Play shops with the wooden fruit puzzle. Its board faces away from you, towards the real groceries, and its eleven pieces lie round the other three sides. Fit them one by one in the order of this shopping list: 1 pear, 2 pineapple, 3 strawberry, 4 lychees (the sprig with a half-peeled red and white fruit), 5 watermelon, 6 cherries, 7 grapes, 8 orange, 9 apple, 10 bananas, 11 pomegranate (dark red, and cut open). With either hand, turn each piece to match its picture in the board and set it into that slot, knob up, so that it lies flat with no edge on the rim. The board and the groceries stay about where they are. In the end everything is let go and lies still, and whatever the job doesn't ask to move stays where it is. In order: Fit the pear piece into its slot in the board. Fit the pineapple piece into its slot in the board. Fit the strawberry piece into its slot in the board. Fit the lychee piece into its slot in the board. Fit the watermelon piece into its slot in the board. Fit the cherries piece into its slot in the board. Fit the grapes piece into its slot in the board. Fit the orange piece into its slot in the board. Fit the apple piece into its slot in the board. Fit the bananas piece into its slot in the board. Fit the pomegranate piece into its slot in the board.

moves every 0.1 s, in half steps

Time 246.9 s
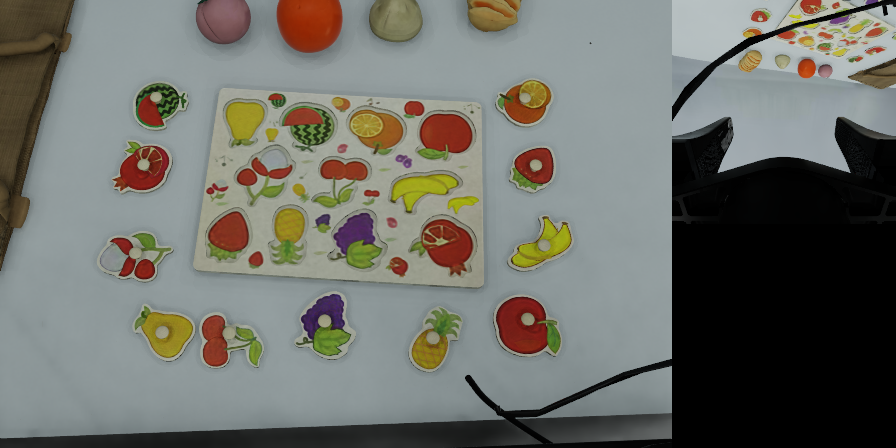C567 R557600277467551580407499462100 L420597273501554584400505498100

L502504508492504502460
L503508518486506503460
L513524553463522514460
L523536583445538523465
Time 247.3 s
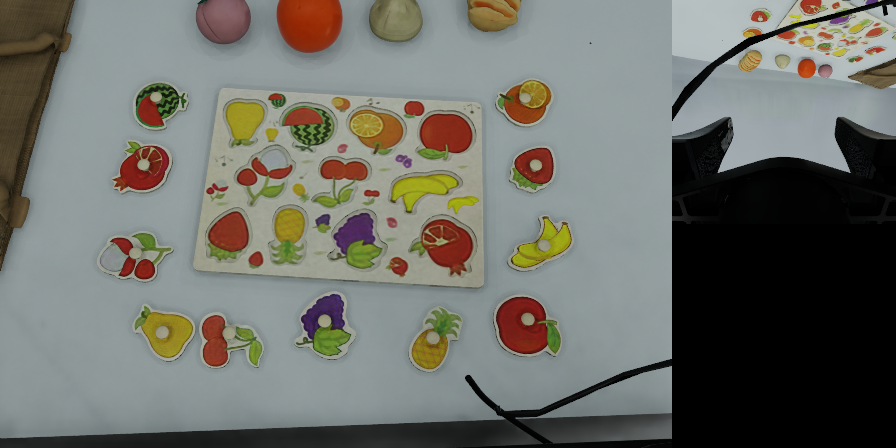C567 R557600277467551580407499462100 L421601277503567574400501503045

L538552604440554531478
L552564609444564531493
L563580598454568531500
L565590586460572532500
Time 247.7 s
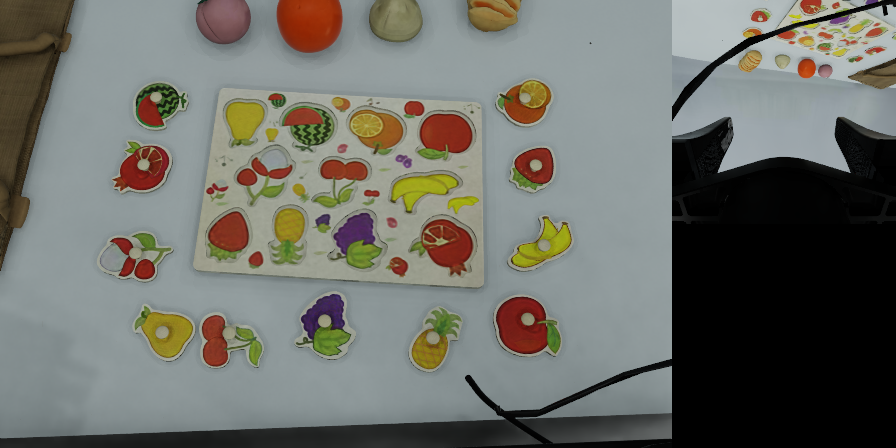C567 R557600277467551580407499462100 L430615293511589544408492539031

L570602566466574530500
L573610552468576528500
L574624532468578526500
L573634518468580526500
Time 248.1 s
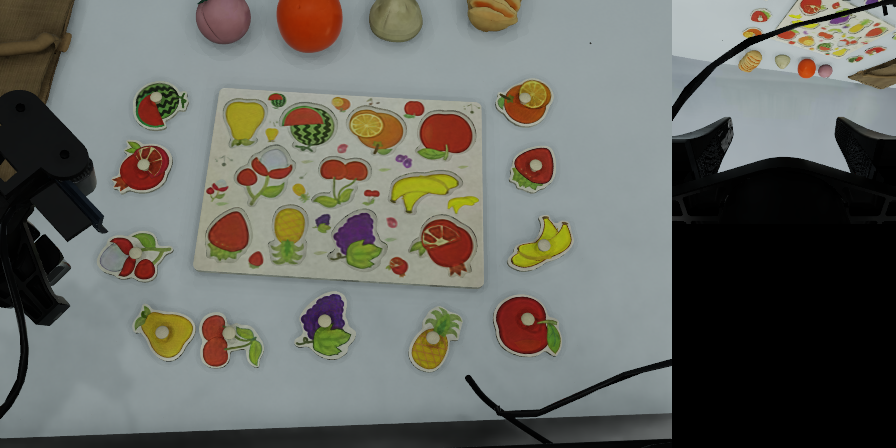C567 R557600277467551580407499462100 L442636298509598517435493575031

L566636502471576522500
L559636491471570520500
L543600490479550513500
L528564494487534509500
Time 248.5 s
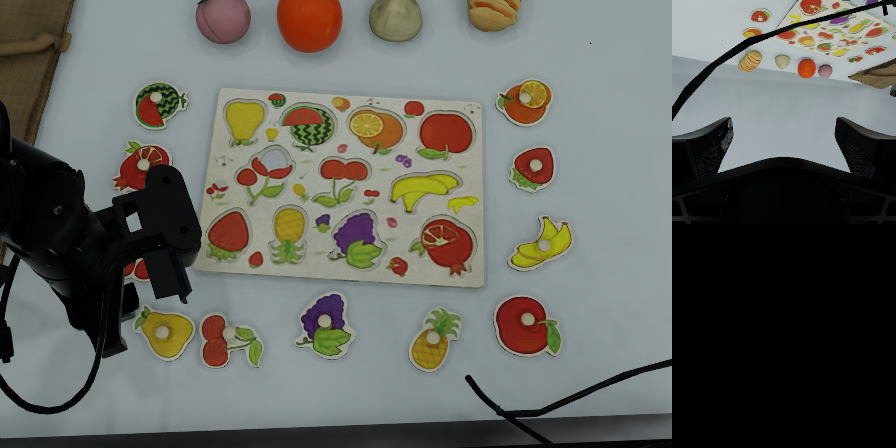C567 R557600277467551580407499462100 L450656295501600498465502594031

L516528499496518504500
L508512502500508502500
L506504504
L504502504
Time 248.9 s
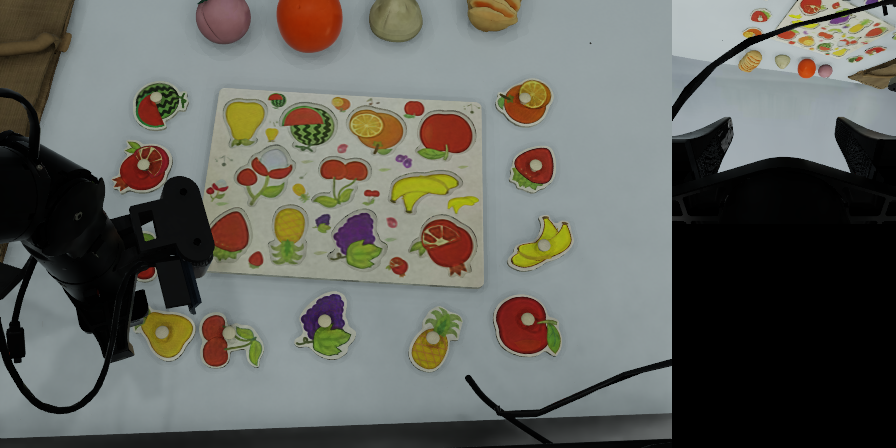C567 R557600277467551580407499462100 L451658295500600497469503595031

L504502502
L504502502
L504502502
hold
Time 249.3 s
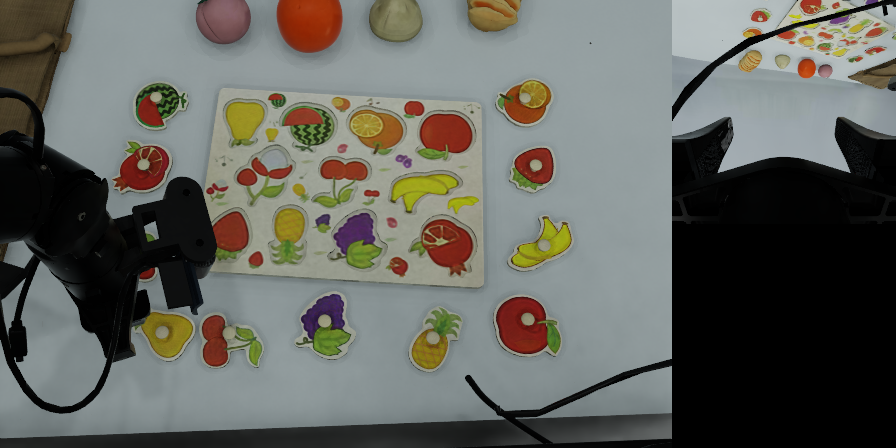C567 R557600277467551580407499462100 L451659295500600497470502595031

hold
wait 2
L501520520
L500538540
L499532556
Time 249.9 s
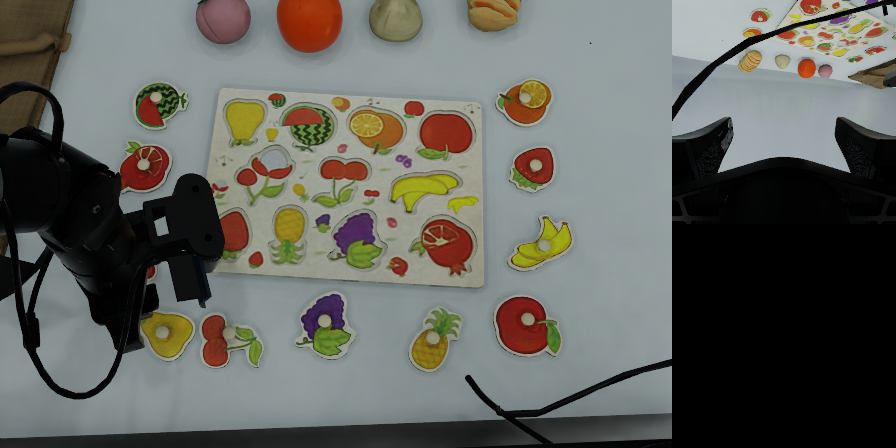C567 R557600277467551580407499462100 L452661297499600497471503596031

L497516562
L496504542
L495500520
L492500502
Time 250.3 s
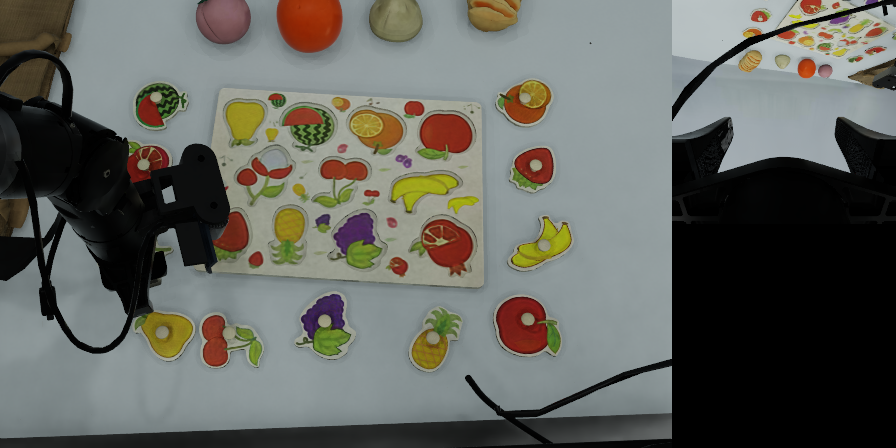C567 R557600277467551580407499462100 L453664306501600499471501596031

L490500495
L492500496
L492500494
L492500496
L494500498
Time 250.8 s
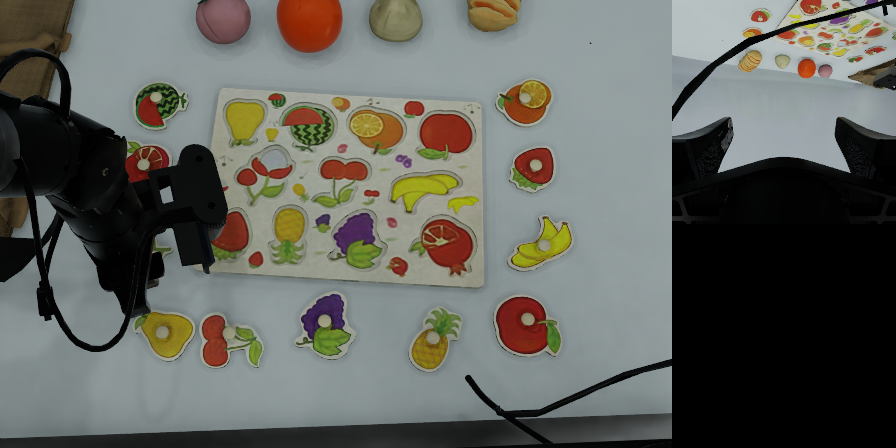C567 R557600277467551580407499462100 L452664306500600498471502596031

hold
hold
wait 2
L514504473502500498500
L525508447504500496500
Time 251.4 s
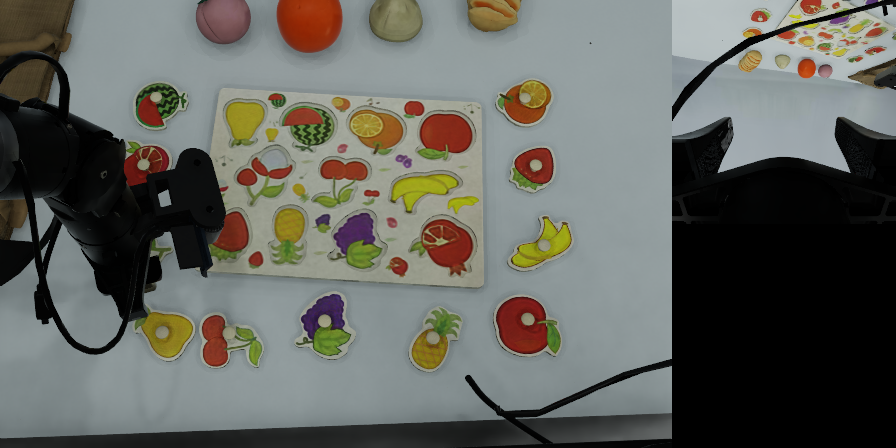C567 R557600277467551580407499462100 L452664303499600497471503596031

L531514418502500498500
L533514410502500498500
L525508439
L516502473
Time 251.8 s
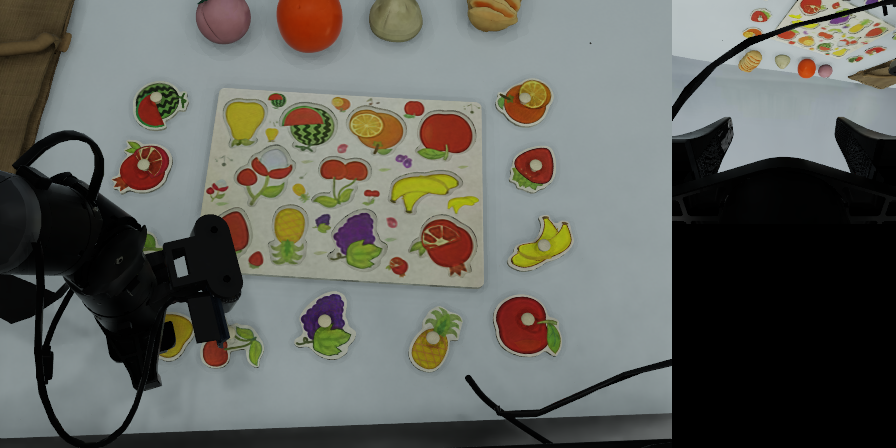C567 R557600277467551580407499462100 L455667290498600495472504596031

L510496499
L508496504
L508496502
L508496502
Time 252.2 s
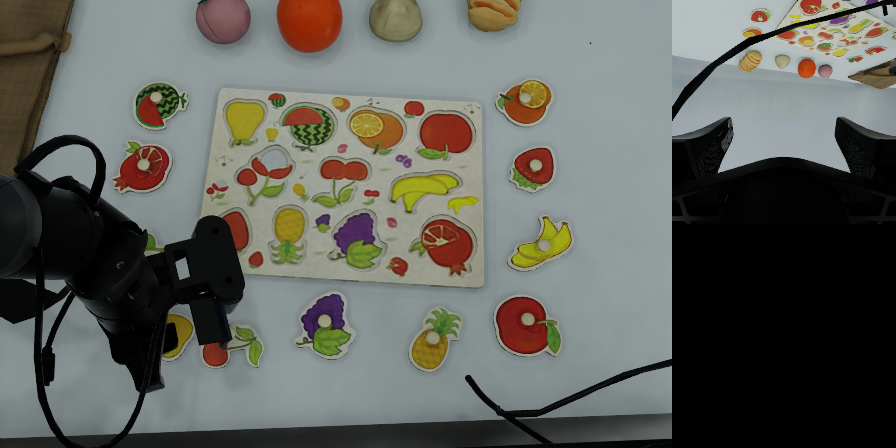C567 R557600277467551580407499462100 L455667290499600496471503596031

L506496500
hold
hold
hold
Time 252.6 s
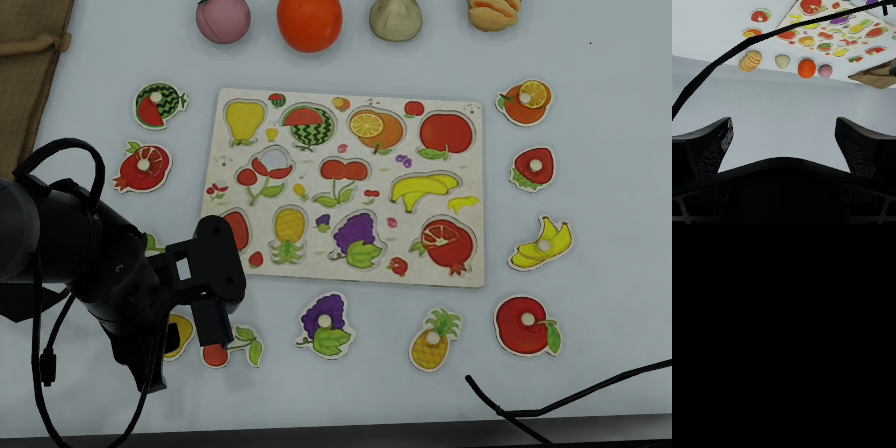C567 R557600277467551580407499462100 L456666290500600498471502596031

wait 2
L500504500
L500508500
L500524500
L498538498
L496548498
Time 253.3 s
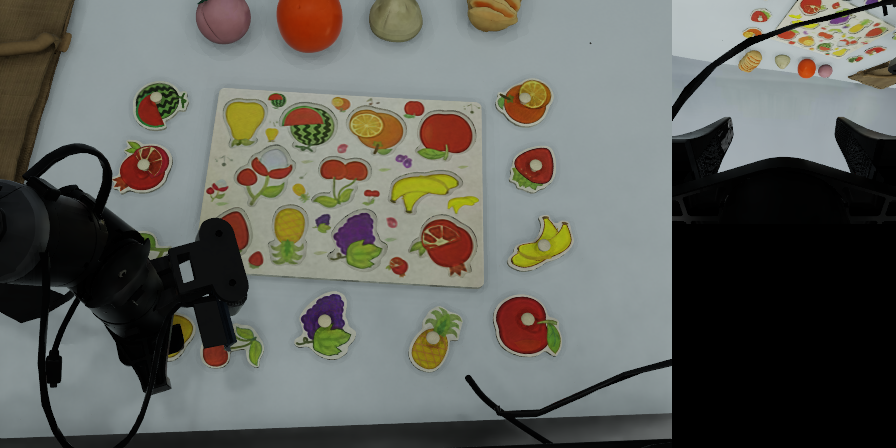C567 R557600277467551580407499462100 L457668291501600499471501596031

L496548498
L496534498
L496520498
L496512498
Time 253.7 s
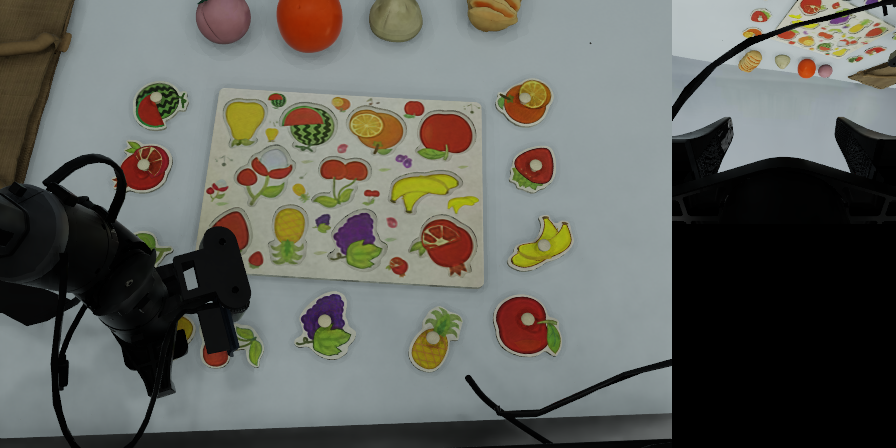C567 R557600277467551580407499462100 L457673291501600499471501596031

L496512498
L496512496
L496512498
L496512498498500502469
L496512498498500502469
L496512496496500502483
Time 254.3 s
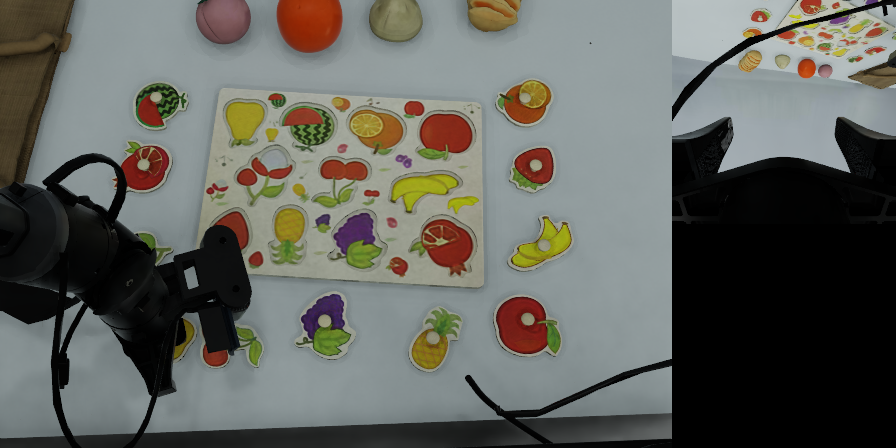C567 R557600277467551580407499462100 L457673291501600499471501596011

L494512494496500504490
L494512494496500504490
L494512494496500504490
L498494498498500502490
L500474502500500500490
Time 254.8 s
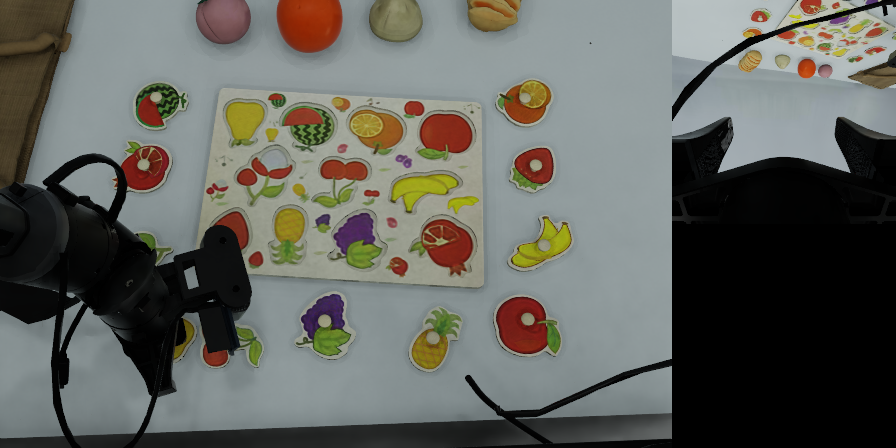C567 R557600277467551580407499462100 L457672291501600500471501596011

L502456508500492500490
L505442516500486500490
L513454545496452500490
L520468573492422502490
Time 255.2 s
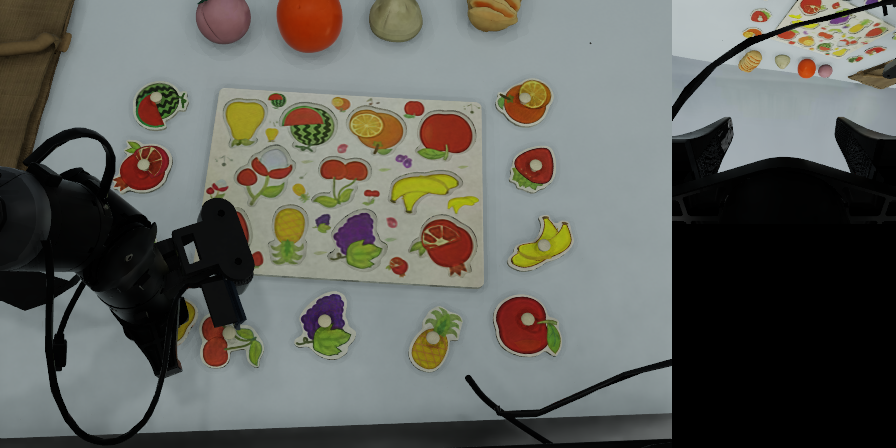C567 R557600277467551580407499462100 L459666296501600500459500591011

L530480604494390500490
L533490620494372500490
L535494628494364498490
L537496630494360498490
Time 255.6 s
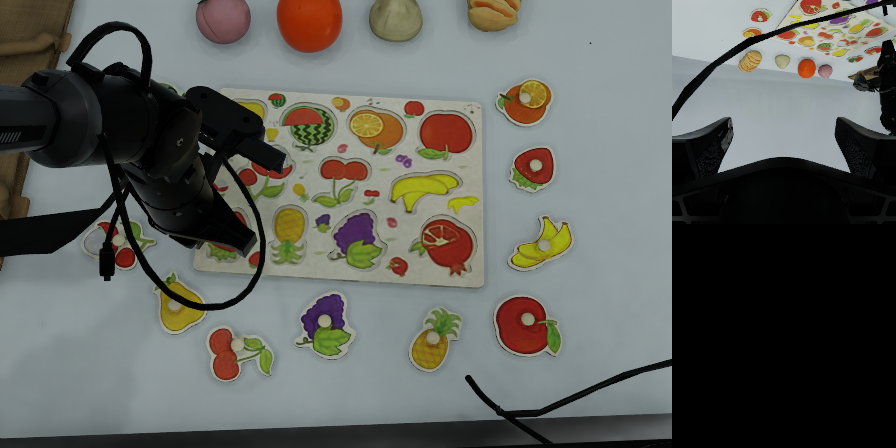C567 R557600277467551580407499462100 L465664318501600501411501545000

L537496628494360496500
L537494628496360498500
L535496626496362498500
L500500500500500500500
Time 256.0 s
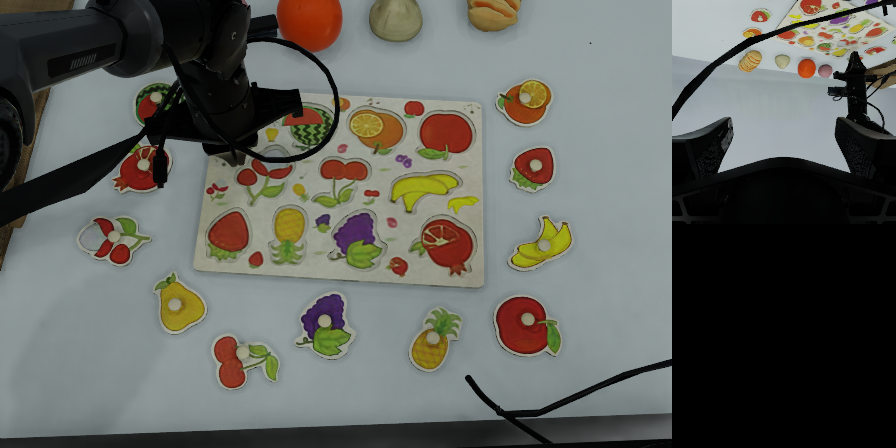C567 R557600277467551580407499462100 L470665339502600503402502479000

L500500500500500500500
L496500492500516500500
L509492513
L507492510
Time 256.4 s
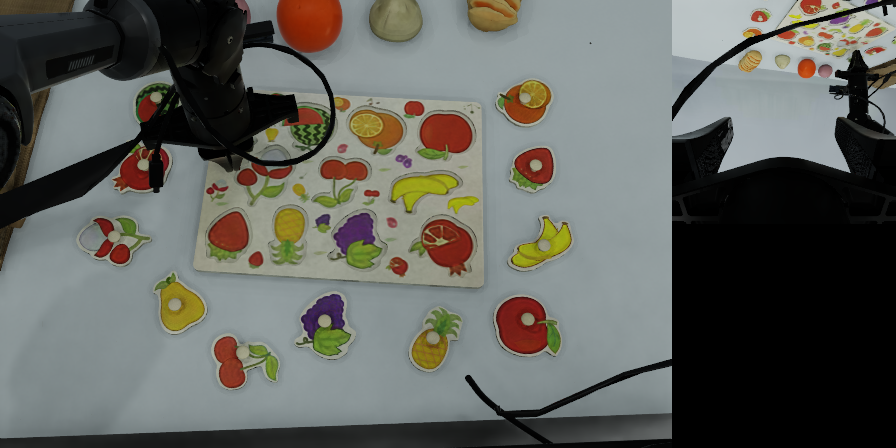C567 R557600277467551580407499462100 L469666338501600501402501479000

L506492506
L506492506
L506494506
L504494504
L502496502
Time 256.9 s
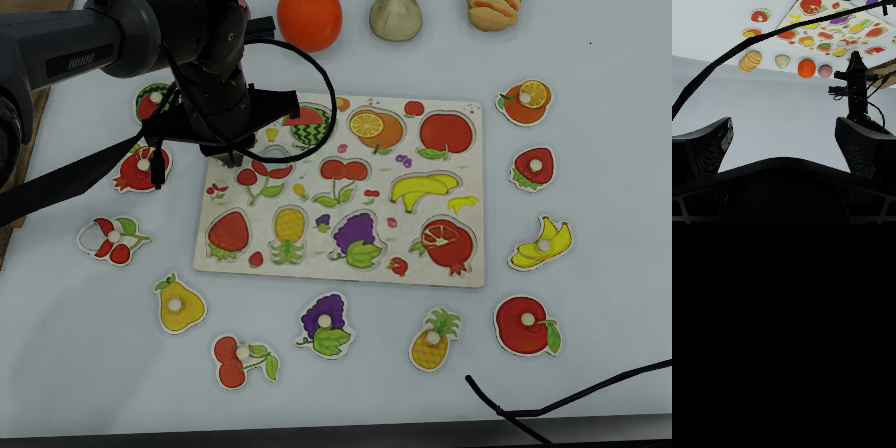C567 R557600277467551580407499462100 L469665339501600502402502479000

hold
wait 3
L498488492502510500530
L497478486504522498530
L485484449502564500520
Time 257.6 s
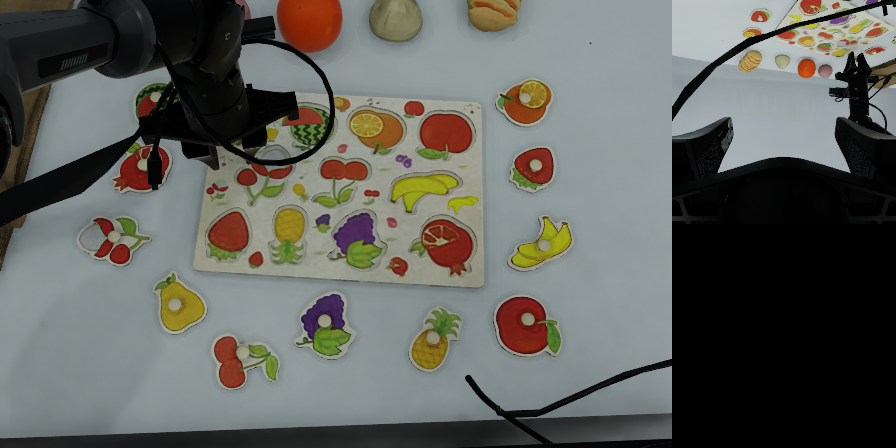C567 R557600277467551580407499462100 L469663337502600503401502486029

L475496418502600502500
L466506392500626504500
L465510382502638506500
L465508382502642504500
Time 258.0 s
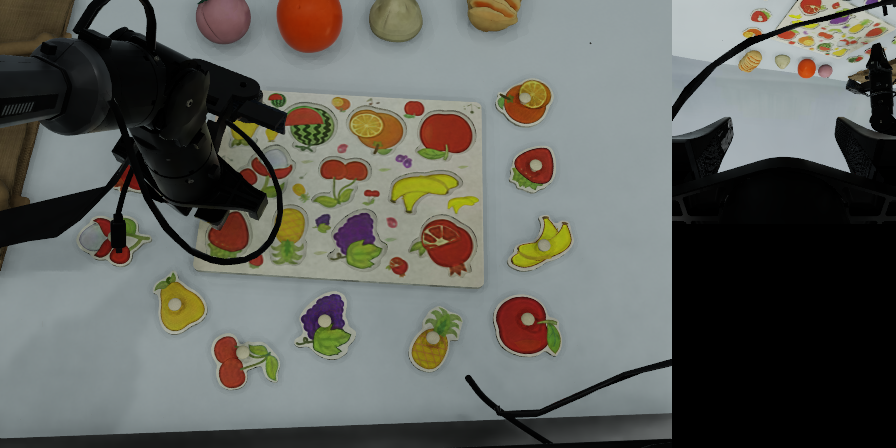C567 R557600277467551580407499462100 L464663319502600499414502551030

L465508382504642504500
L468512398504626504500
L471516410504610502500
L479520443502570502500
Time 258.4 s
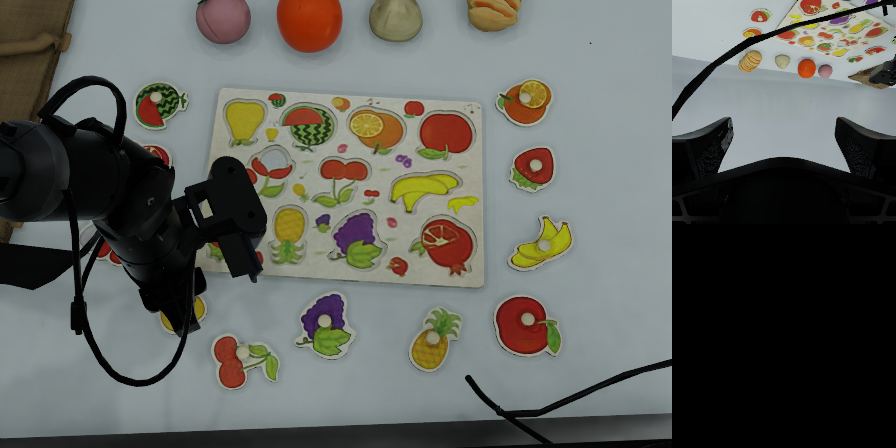C567 R557600277467551580407499462100 L461665302501600498459502591030

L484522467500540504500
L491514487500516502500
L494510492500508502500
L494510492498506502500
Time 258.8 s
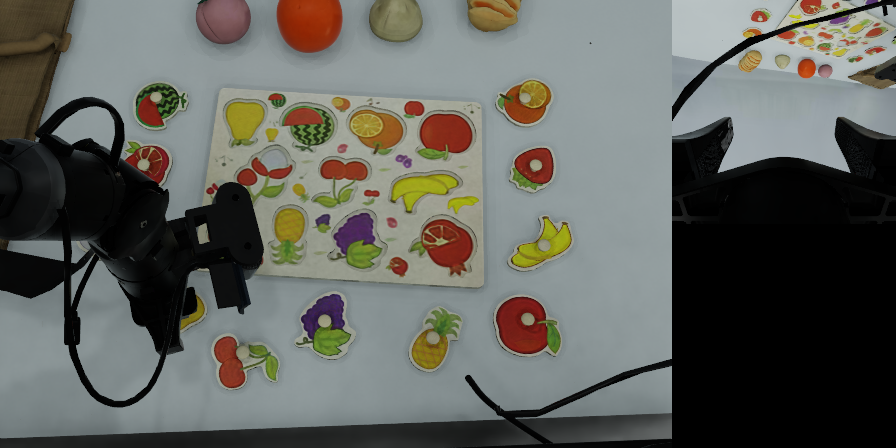C567 R557600277467551580407499462100 L460666299500600499474501596030

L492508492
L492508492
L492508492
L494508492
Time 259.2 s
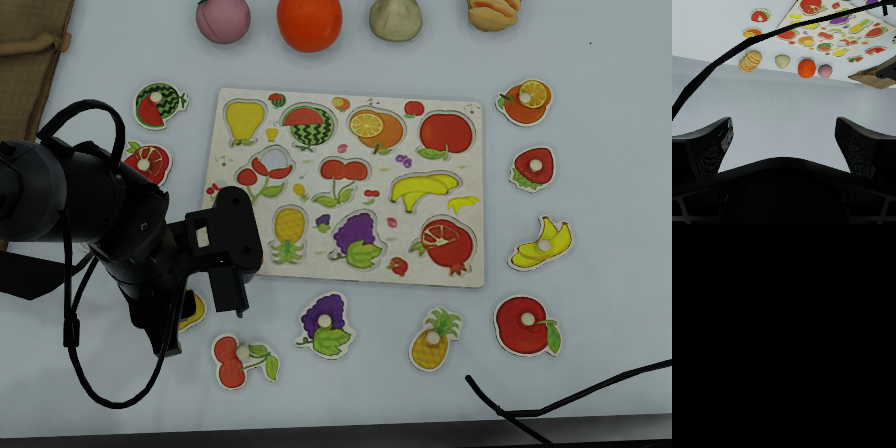C567 R557600277467551580407499462100 L459667298500600498475502597030

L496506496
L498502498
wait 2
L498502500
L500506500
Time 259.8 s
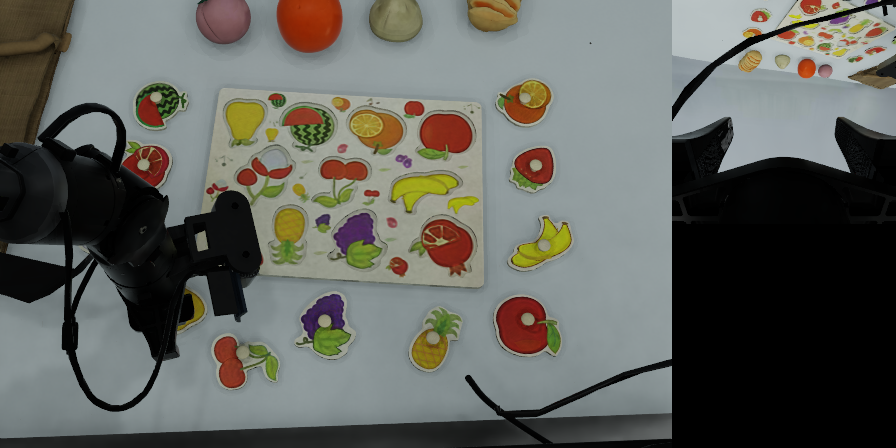C567 R557600277467551580407499462100 L459668297500600498476502597030

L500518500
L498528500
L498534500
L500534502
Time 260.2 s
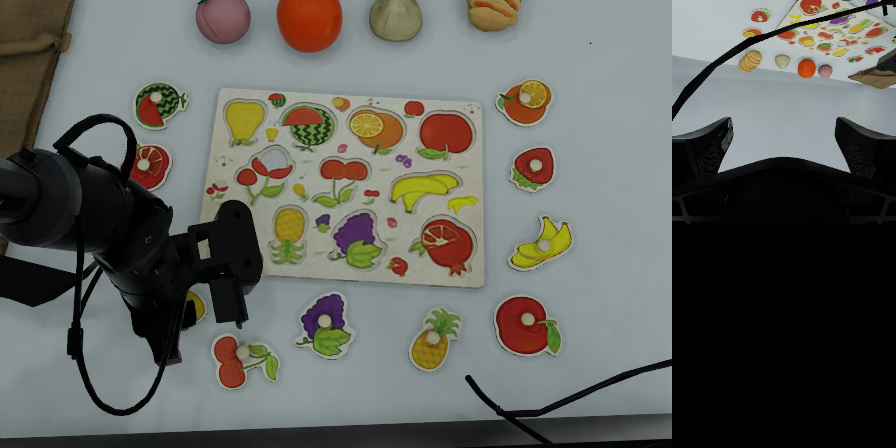C567 R557600277467551580407499462100 L459672297499600497477502597030

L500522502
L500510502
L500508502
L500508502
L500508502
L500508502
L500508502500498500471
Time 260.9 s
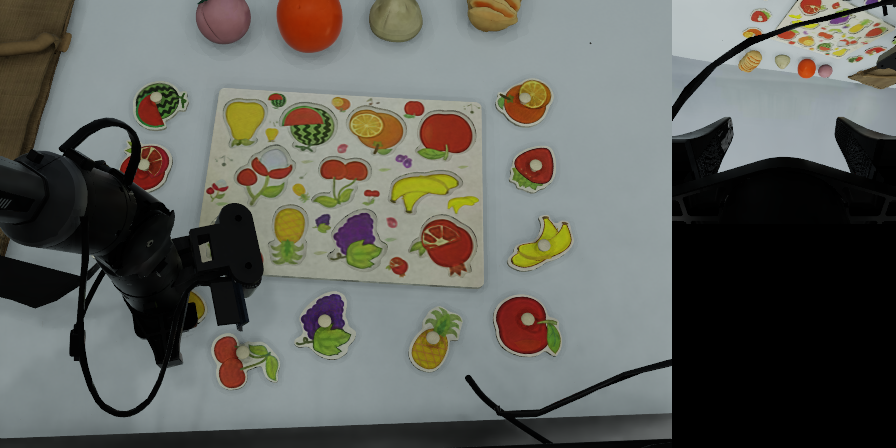C567 R557600277467551580407499462100 L459673297500600498477502597023

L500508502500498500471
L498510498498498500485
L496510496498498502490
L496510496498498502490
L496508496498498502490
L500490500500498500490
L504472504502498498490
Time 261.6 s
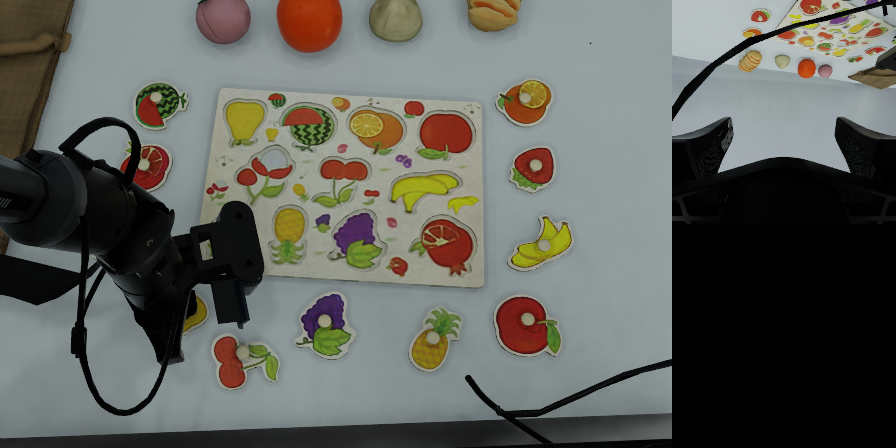C567 R557600277467551580407499462100 L459673298500600499477501597011

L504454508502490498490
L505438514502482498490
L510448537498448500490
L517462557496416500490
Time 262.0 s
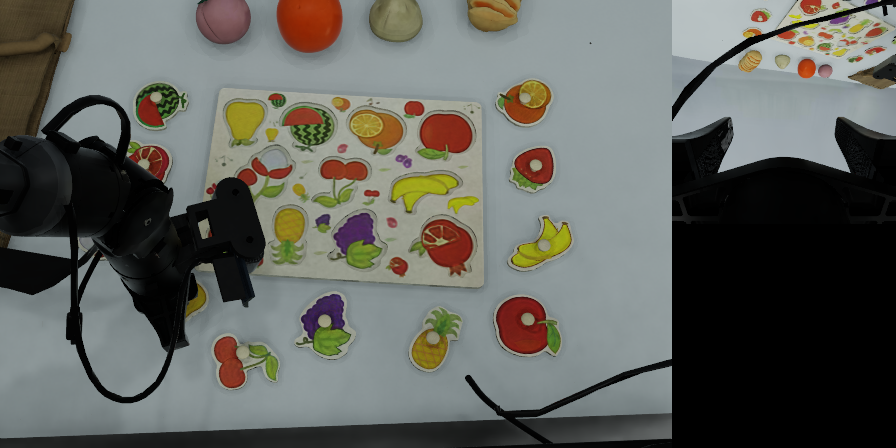C567 R557600277467551580407499462100 L460666301500600499464501593011

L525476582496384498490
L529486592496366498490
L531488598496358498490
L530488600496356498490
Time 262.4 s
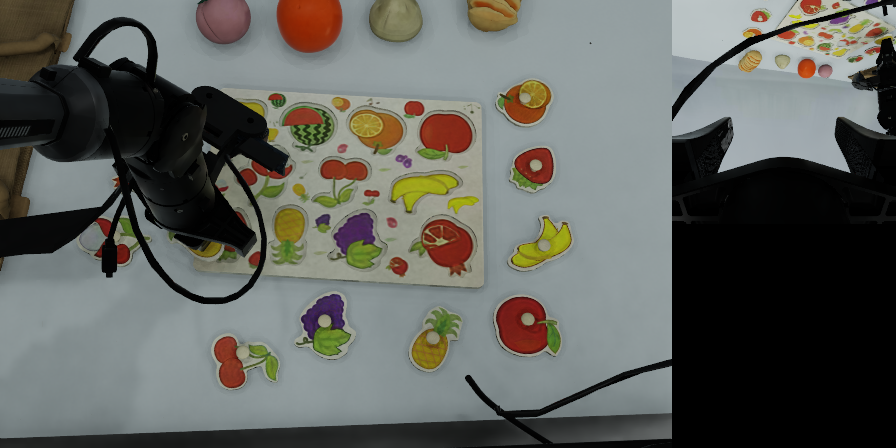C567 R557600277467551580407499462100 L464665318500600499412501548011

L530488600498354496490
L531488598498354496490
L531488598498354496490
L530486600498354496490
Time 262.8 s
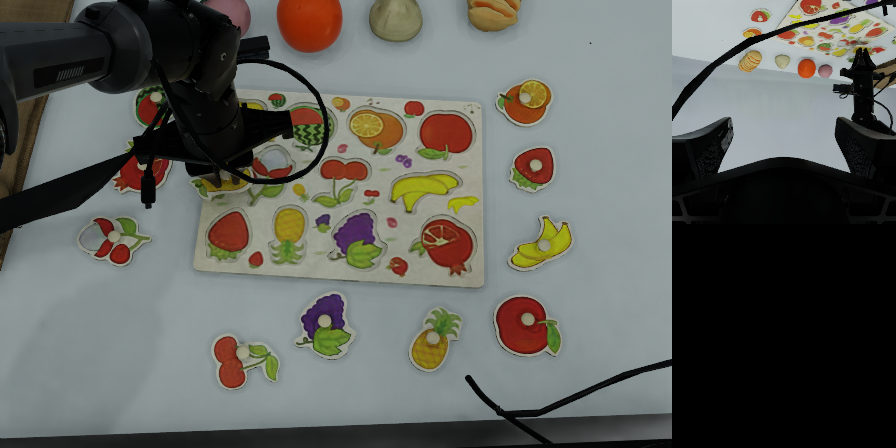C567 R557600277467551580407499462100 L468666334501600500402501480011

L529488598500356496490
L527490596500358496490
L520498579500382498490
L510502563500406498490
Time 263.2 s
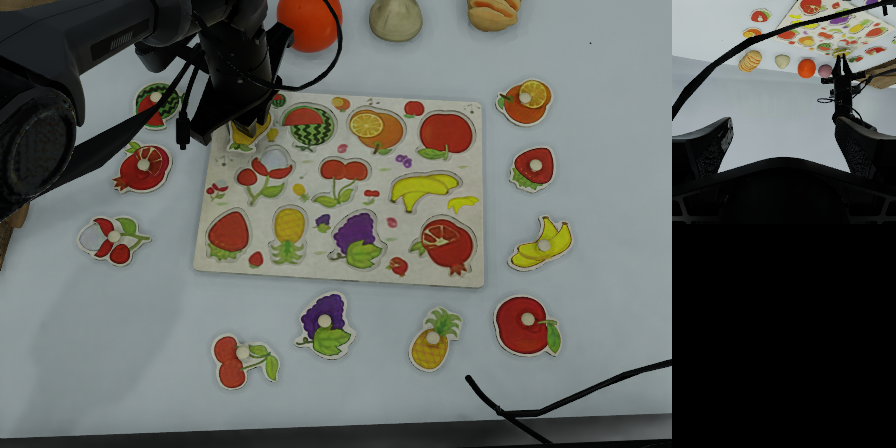C567 R557600277467551580407499462100 L472667350500600502448502414011

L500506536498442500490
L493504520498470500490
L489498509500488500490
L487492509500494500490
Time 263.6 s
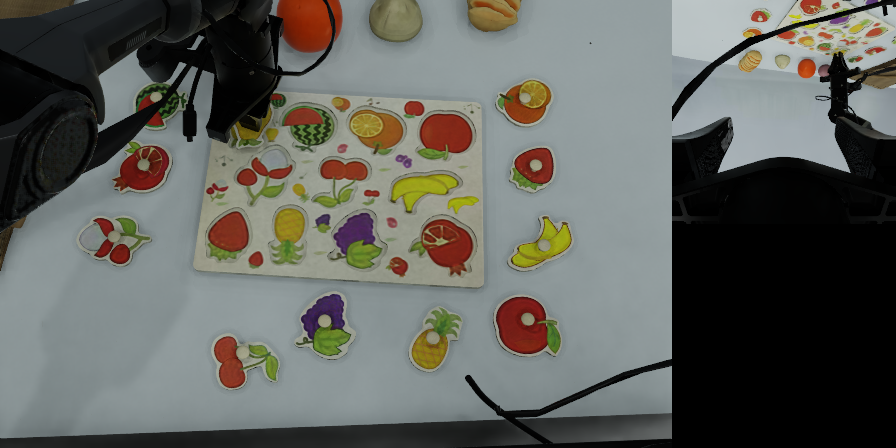C567 R557600277467551580407499462100 L471670352499600501464501407011

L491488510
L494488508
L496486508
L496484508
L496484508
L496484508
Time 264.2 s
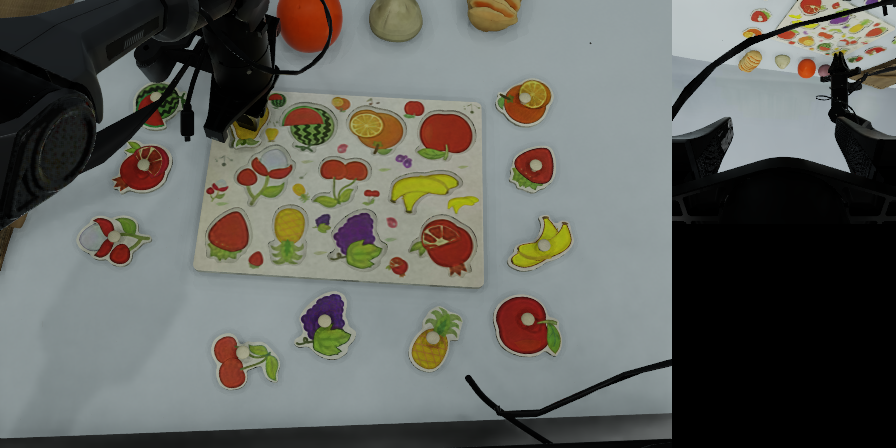C567 R557600277467551580407499462100 L470670353499600501464501407011

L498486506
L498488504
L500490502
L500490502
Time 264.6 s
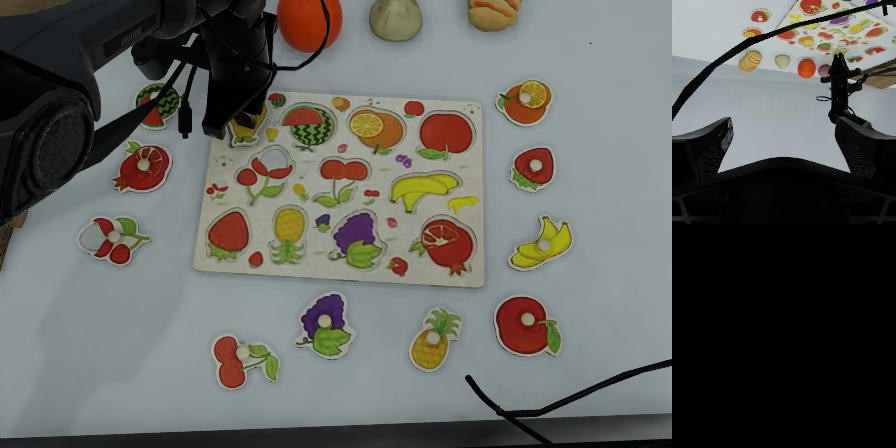C567 R557600277467551580407499462100 L470670353499600501465501406011

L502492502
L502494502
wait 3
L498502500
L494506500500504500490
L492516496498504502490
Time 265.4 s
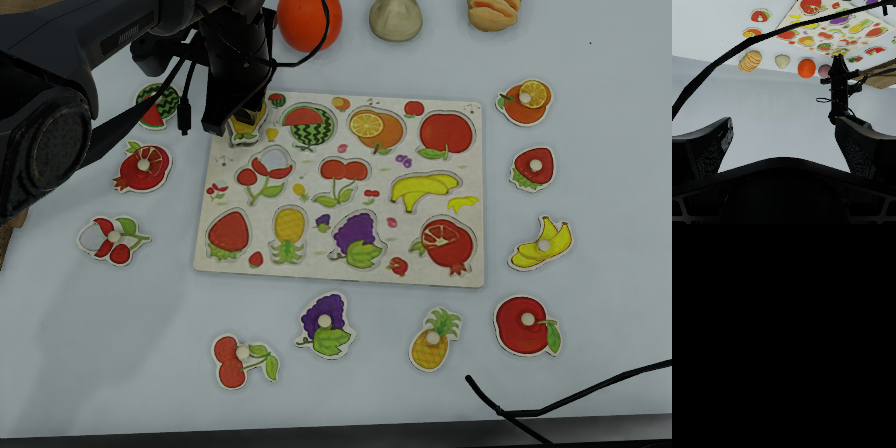C567 R557600277467551580407499462100 L470669353499600501465501406011

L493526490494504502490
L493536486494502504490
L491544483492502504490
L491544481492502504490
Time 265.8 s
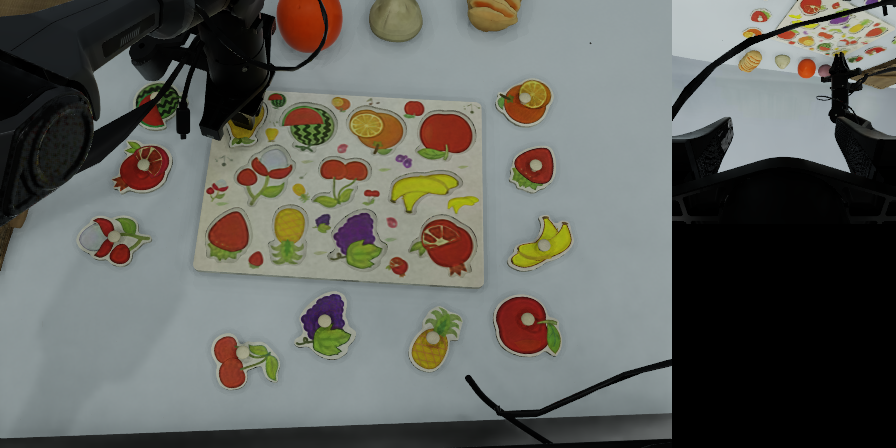C567 R557600277467551580407499462100 L469671353499600500465500406011

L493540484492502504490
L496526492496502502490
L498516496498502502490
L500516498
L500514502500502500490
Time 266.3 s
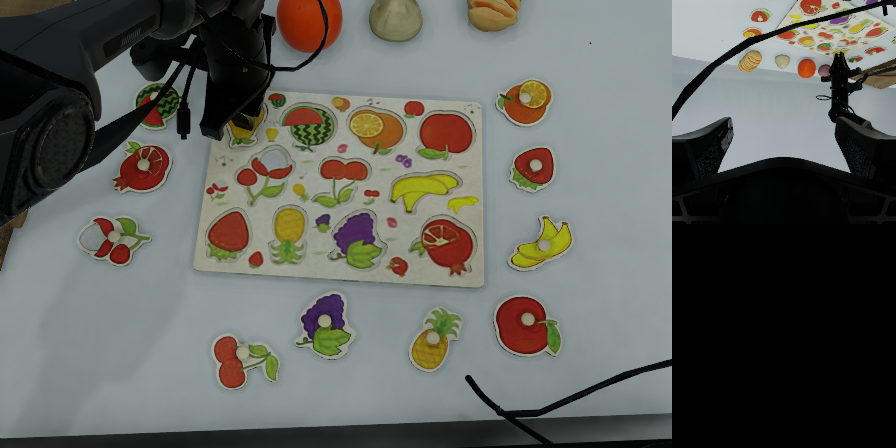C567 R557600277467551580407499462100 L469671353499600500465500406011

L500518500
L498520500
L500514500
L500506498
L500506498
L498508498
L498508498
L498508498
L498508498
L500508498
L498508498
